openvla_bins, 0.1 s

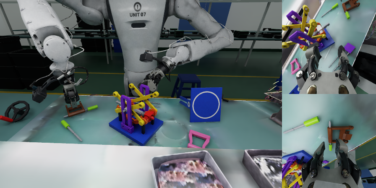R -301 45 602, -3 85 53, -56 -45 69, 34. L 10 -29 629, -71 68 -19, -40 -17 90, 58. Camera 394, 0 -87 -49

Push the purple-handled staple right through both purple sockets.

128 128 128 128 128 128 71 125 127 131 131 139 121 123
